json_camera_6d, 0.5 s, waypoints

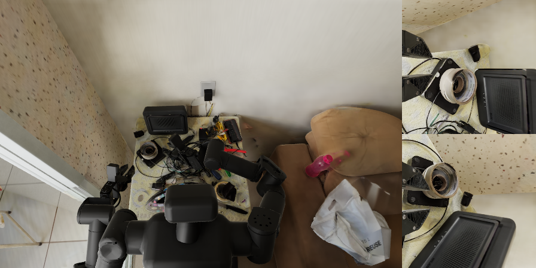R -171 65 1268, -62 -16 77, 64 -67 37, 29. L -364 171 1251, 14 -41 90, 99 15 -8, 26. Camera 1302, 0 -48 -87
{"right": {"position": [-0.171, 0.065, 1.268], "rotation": [-0.457, -0.723, -0.518, 0.641, -0.671, 0.371], "gripper": 0.029}, "left": {"position": [-0.364, 0.171, 1.251], "rotation": [0.100, -0.899, -0.427, 0.985, 0.148, -0.082], "gripper": 0.026}}

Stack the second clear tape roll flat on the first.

{"done": true}
